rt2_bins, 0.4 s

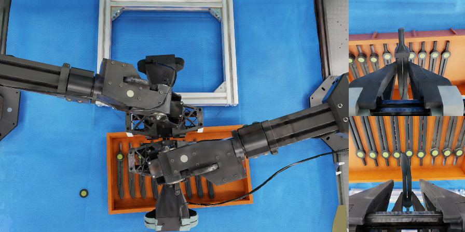R -118 1 122, 12 1 -99, -5 100 0, 38. L -62 5 107, -7 -6 -100, 7 -100 6, 12. Camera -162 16 787, 19 -4 -98, 1 -100 4

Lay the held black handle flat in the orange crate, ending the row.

0 128 128 123 128 128 128 105 126 128 128 127 128 126 255
